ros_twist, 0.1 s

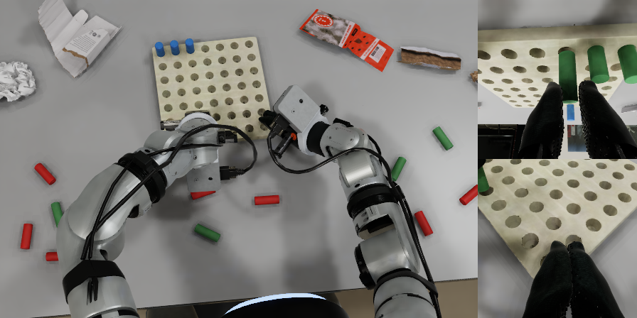R 407 -61 23, 59 64 -49, 74 -67 1, 0. L 394 47 53, 51 -4 -86, 4 100 -2, 12. Camera 7 31 963, 34 -4 -94, -11 -99 0

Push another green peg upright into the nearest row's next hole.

right_twist: {linear: {x: 0.000, y: 0.000, z: 0.000}, angular: {x: 0.00, y: 0.03, z: 0.00}}
right_gripper: {position: 0.000}
left_twist: {linear: {x: 0.005, y: -0.003, z: -0.004}, angular: {x: 0.00, y: 0.00, z: 0.00}}
left_gripper: {position: 0.000}
